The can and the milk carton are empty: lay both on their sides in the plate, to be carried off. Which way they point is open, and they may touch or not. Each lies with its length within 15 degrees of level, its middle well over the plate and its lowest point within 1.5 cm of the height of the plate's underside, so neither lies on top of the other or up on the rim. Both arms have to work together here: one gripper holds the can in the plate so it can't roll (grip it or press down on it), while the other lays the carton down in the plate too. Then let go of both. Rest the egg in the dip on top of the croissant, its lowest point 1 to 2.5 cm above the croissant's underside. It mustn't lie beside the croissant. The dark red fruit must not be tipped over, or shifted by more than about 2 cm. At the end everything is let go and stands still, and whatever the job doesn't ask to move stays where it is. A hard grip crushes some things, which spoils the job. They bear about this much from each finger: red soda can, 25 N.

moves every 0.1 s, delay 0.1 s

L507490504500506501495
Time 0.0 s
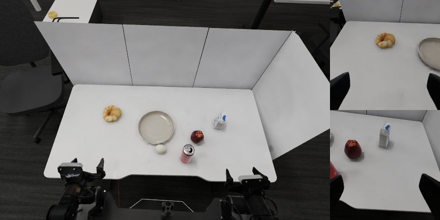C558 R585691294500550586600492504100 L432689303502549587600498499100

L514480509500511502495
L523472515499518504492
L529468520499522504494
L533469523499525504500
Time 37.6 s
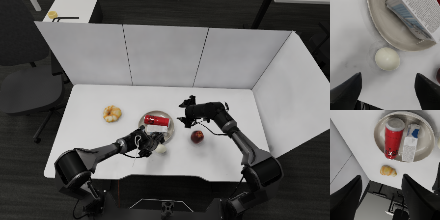C558 R526691360452578540482536408052 L499723330526594522573466560068

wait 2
L504510503498500502500
L509520506497499504500
L511531507495499505500
L510536506495498505500
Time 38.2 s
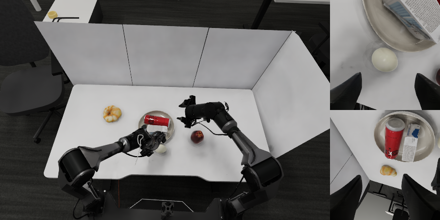C558 R526691360452578540482536408052 L501726331525595521573467560068

L507533506496499505500
L504522504498499503500
L502519503
L502518502499500502500
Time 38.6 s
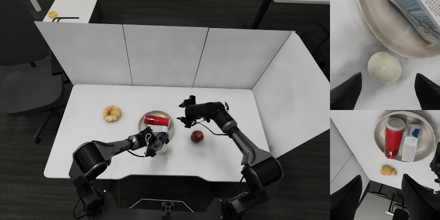C558 R526691360452578540482536408052 L504734333522596518573472563068

L501519502
L500518501499500503500
L500514501
L499513501
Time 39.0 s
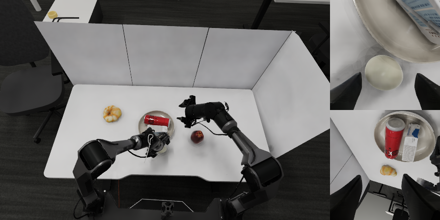C558 R526691360452578540482536408052 L505739334521596517573473563068

L499513501
L499513501
L498514501
L498512500
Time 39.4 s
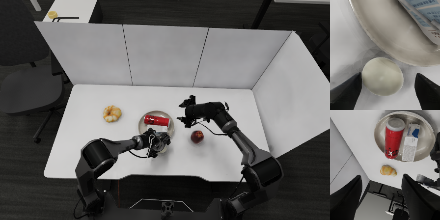C558 R526691360452578540482536408052 L505741334521596518573473563068

L497509500
L496508499
L496507499
L496507499
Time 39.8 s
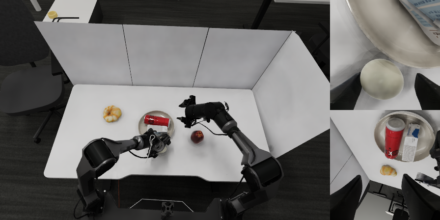C558 R526691360452578540482536408052 L506742334521596518573473563068

L496507499
L496506499
L497504499
L498502499
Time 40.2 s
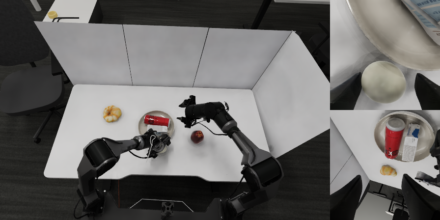C558 R526691360452578540482536408052 L505743334520596517573474563068

L498501499
L498501499
hold
hold
hold
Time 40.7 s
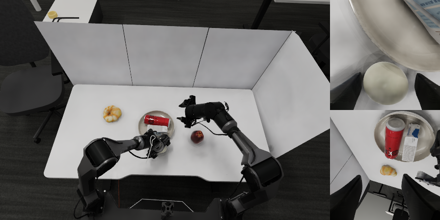C558 R526691360452578540482536408052 L505744334519597517573474563068

hold
L500500500500500500495
L500500500500500500495
L500500500500500500492
L500500500500500500492
L500500500500500500492
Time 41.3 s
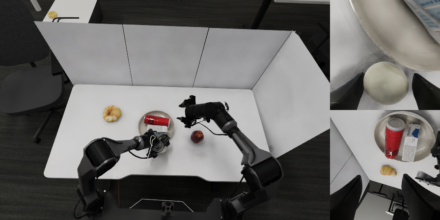C558 R526691360452578540482536408052 L505744334519597517573474563059

L500500500500500500492
L500500500500500500492
L500500500500500500492
L500500500500500500495
